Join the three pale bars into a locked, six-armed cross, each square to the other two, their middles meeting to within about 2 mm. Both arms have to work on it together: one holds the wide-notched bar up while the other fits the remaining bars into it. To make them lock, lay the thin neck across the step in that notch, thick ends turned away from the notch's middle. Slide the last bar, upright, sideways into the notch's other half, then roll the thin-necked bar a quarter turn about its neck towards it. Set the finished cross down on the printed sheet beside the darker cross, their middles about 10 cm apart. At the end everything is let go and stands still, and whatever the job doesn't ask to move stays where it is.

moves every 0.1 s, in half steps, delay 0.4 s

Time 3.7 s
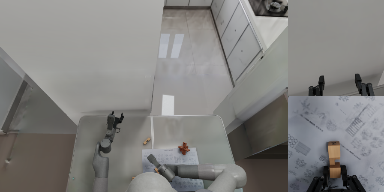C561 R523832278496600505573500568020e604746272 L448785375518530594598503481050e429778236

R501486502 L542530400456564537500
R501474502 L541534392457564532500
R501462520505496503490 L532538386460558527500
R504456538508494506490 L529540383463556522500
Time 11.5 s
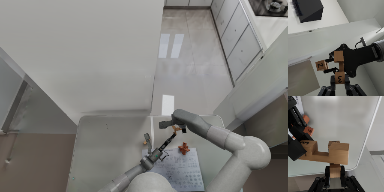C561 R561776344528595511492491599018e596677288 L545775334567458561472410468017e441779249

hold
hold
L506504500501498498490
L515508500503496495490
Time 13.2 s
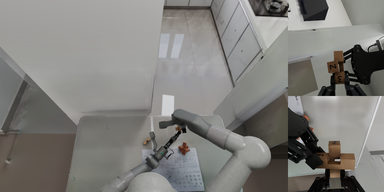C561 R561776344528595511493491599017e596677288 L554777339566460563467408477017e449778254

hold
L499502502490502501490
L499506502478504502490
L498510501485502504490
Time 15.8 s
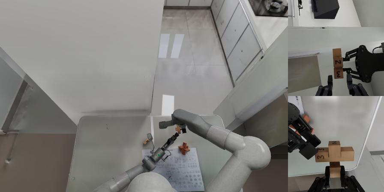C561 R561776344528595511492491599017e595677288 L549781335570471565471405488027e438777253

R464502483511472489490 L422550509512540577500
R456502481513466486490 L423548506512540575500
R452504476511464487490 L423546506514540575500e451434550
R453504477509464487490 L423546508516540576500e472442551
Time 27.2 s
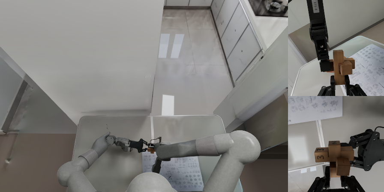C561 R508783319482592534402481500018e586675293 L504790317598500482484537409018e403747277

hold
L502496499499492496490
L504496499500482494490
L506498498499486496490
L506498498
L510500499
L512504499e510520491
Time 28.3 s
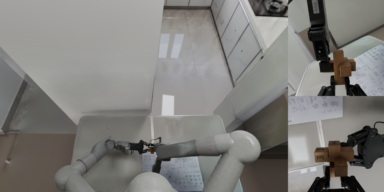C561 R508783319482593534402481500018e586675293 L506790316600497491493538408018e400748273

hold
hold
L502502499500502500514
L502502499500502500510
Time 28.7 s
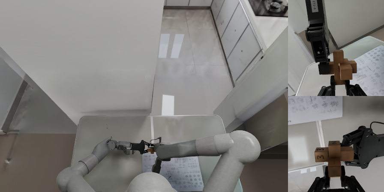C561 R508783319482593534402481500018e586675293 L508791316600496491493538408018e402751271

L500500500500500500508
hold
hold
hold
hold
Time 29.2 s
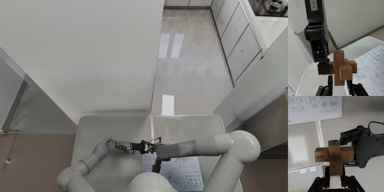C561 R508783319482592534402481500018e586675293 L508791316600496491493537408027e402751272

hold
L486502502
L472502503
L457500503
L451498503501498502500
L462484489503496512500
L479466475505494517500e441464451
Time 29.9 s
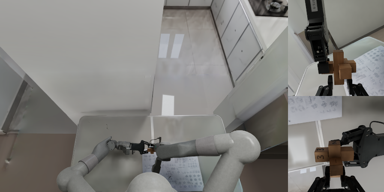C561 R508783319482592534402481500018e586675293 L507791316599496491493537408027e402751271

L498460476504496514500e456474458
L511470480502496508500
L519486487
L519496493
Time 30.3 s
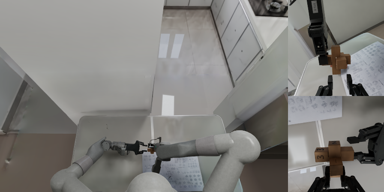C561 R508783319482592534402481500018e586675293 L498790315600502493493538408027e396746268

L514500498
L506498498
hold
hold
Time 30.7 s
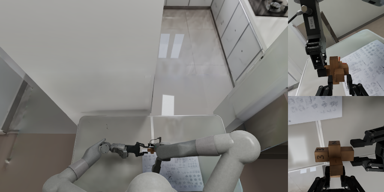C561 R508783319482592534402481500018e586675293 L500785312600508495493539408027e390743263

L504500501498502501500
L506500500496504501500
L505498503498502501480
L501498502500500500480
L501500502500500500488
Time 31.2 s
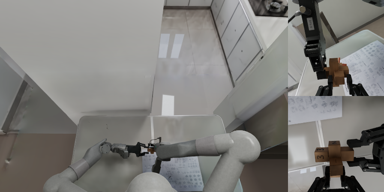C561 R508783319482592534402481500018e586675293 L501785311600508495492539408027e391743263

L501500502500500500491
L500500500500500500491
L500500500500500500491
hold
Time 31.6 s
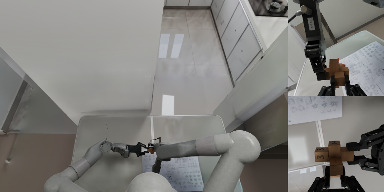C561 R508783319482592534402481500018e586675293 L502785312599508493491537408017e391744264

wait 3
R500502500492500500490 L500500500506502498490
R500504500484498500490 L501500502512502499490
R499506502475496500490 L501500504521504501490
R497508503471496499490 L499500504525504500490
R497508503465496501490e504532514 L498500507529504499490
R496510501461494502490e498538517 L499500504531506500490
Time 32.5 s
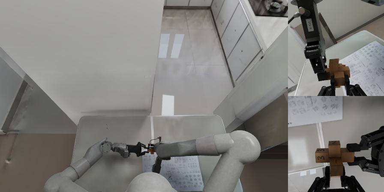C561 R508783318482593531402481499018e586675293 L502785311599508493490539408017e391744264

R496512501457494503490 L500502506533506499490
R496512501457492501490 L498500507535504499490
R496512499457492501490 L498502507533504499490
R495512497457494501490 L498502507531506500490
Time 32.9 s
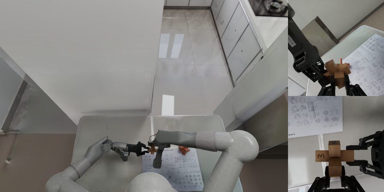C561 R508785318482598506402482500018e586680295 L502785311599509490487557419017e392745264

R495512497463494500490 L498504507529504501490
R495510497467494501490 L498504507527502501490e507520486
R495508495473496501490 L497502505521502501490
R497508497477496500490 L497502505516502500490
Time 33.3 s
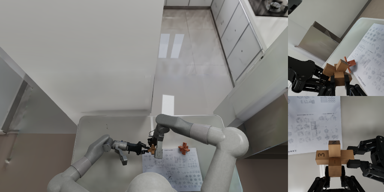C561 R508787317481595474402481500018e581687300 L502784312599511487484576437017e394747264

R497506497488498501490 L499502502508500500490
R498504499 L499504502
Re494492500
Re494492500
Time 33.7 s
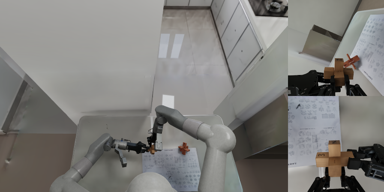C561 R507788317483586453402481501018e573693304 L502784312598513487482586452017e395750263

hold
hold
hold
hold
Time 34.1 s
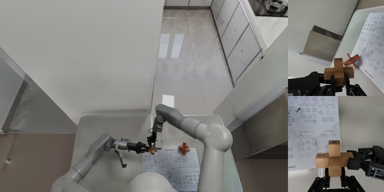C561 R507789316482585450402480501018e571695305 L502785313598513487482587454017e395750262

R499500498500500500514
R498500499500500500510
R500500500500500500507
hold
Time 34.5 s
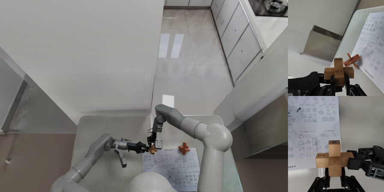C561 R507789316483585450402480501018e571694305 L502785313598513487482587454017e395750262

R501500504
hold
hold
hold
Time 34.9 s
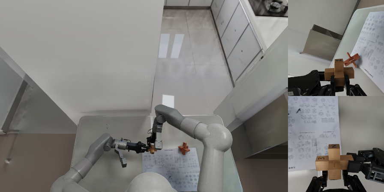C561 R507789316483585450402480501027e570694305 L502785313598514487482587454017e395750262

R501494504
R502486508
R507470519504500501500
R509458525509502502500
R507446527519508509500
R505440526526514514500
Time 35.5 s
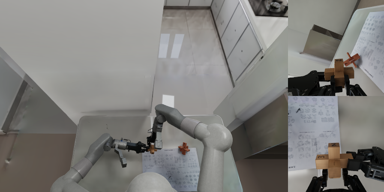C561 R507788317482585450402480501027e571693304 L502785313598514487482587454017e395750262

R503448518524512514500 L510506499499500502490
R501464510520508511500 L520512499496500507490
R501482502510504506500 L543526499491498513490e513498524
R500492500 L560536499488496518490
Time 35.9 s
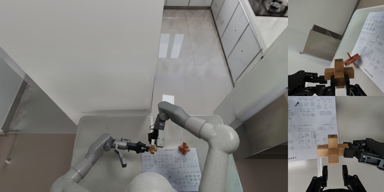C561 R508780322477588459403476503027e576688302 L502785313598514487482587454017e395750262

L575550494483498523490
L583556494482498526490
L581558495483498523490
L574558497485496521490
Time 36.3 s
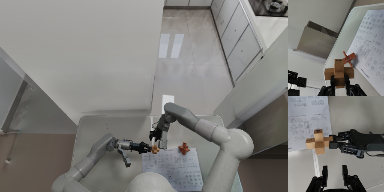C561 R509773324469590470405470505027e585683297 L508789313597520488477583449017e397751265

L572562497485496523490
L571562495485496523490
L564560498488498518490
L555560498490498515490
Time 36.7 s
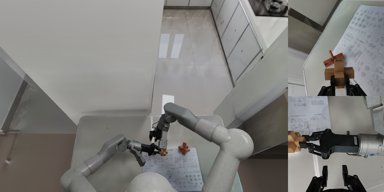C561 R509773324469590470405469505027e585683297 L524802312593535487465571439017e406754272

L535554499493498512490
L522544498496500507490
L508532500
L504520499e512512493
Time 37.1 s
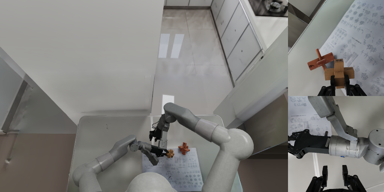C561 R508773324469590470405469505027e585683297 L537815312587547486457559431017e418759277

L498512501e506510490
L500506500
hold
hold
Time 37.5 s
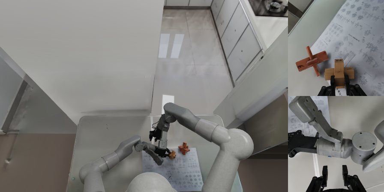C561 R508773324469590470405469505027e585683297 L541822311585551485455555430017e425761279

hold
hold
L500502500500498500516
L500502500500498500516
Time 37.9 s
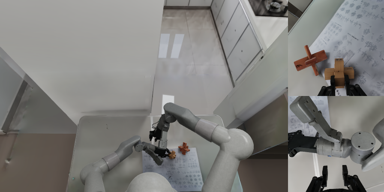C561 R508773324469590470405469505027e585683297 L541823312585550485455555430017e426762277

L500500500500500500512
hold
hold
hold
hold
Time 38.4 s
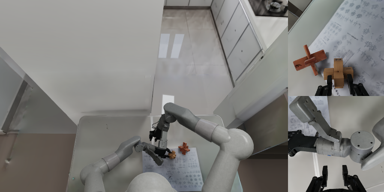C561 R508773324469590470405469505027e585683297 L541824311585550485455555429031e426762277

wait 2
L492494500
L484490502
L463480508
L449470510
L449472511
L457476509
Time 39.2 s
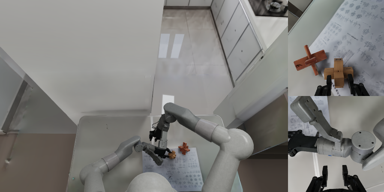C561 R508773324469590470405469505027e585683297 L540823311585550485455555430032e426762277

L477486506
L493496504
hold
hold
